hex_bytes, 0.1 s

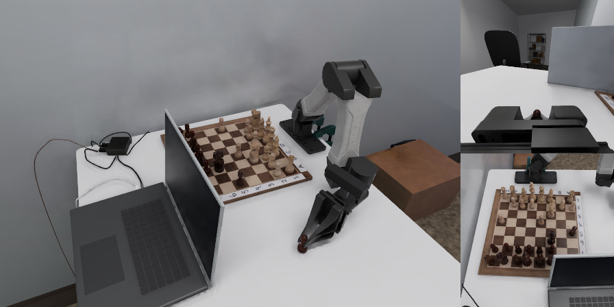R 170 611 443, -78 3 -63, -63 -4 78, 14. Camera 644, 0 62 78, 100 0 0

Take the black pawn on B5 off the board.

800800800800800800FFF
